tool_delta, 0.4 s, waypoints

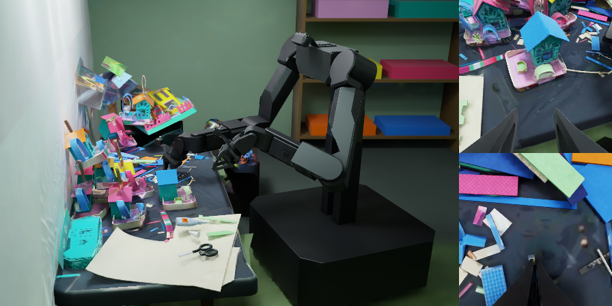R -258 797 1961, -48 85 24, 44 0 90, 4. L -48 668 1701, -74 67 7, 9 0 100, 40. Camera 810, 0 34 94, 100 0 0

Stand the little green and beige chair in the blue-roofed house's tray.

R500492480501499500515 L500500500500500500502
